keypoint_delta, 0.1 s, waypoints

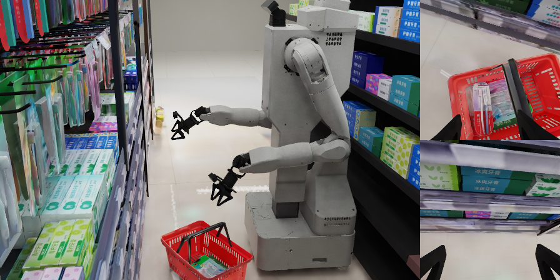R -211 797 2276, -80 60 5, -6 -16 99, 89. L 28 930 1726, -56 79 -25, -44 -3 90, 55. Base. Head 0 43. Camera 1414, 0 34 94, 100 0 0

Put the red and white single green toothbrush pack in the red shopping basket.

R500500500500500500500501500 L492483501491493505493494496 B500500499 E500501
